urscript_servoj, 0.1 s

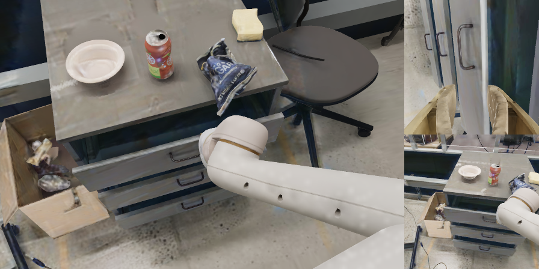R joints -16 3 44 105 -30 48 -34, 511 -169 -41, 52 -7 -85, 82 -22 52, 37. Camera 171 29 682, 45 -24 -86, -47 -88 0
servoj([-0.2859, 0.0551, 0.7682, 1.8367, -0.5173, 0.8303, -0.5868])
rq_move(206)

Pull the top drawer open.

servoj([-0.2202, 0.1283, 0.8101, 1.9441, -0.7786, 0.7659, -0.3197])
rq_move(207)
